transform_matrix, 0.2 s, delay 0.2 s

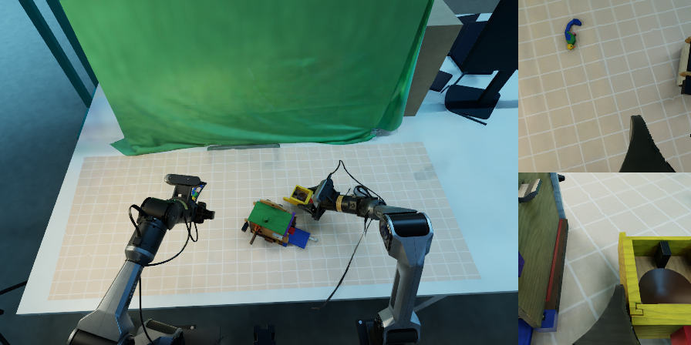R 433 -121 47, 43 75 -50, 88 -48 3, 61. L 297 214 247, 48 -13 -87, -22 -98 3, 38. Camera -112 33 1027, 56 0 -83, -2 -100 -2
right matrix: 0.219 0.877 0.428 0.433 0.454 -0.479 0.751 -0.121 0.864 0.030 -0.503 0.047; gripper: 0.061
left matrix: 0.850 -0.216 0.479 0.297 -0.174 -0.976 -0.132 0.214 0.496 0.029 -0.868 0.247; gripper: 0.038

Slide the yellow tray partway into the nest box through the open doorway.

right matrix: 0.206 0.885 0.417 0.408 0.459 -0.464 0.758 -0.153 0.864 0.035 -0.502 0.080; gripper: 0.020
left matrix: 0.865 -0.298 0.404 0.317 -0.258 -0.954 -0.152 0.152 0.431 0.027 -0.902 0.230; gripper: 0.039
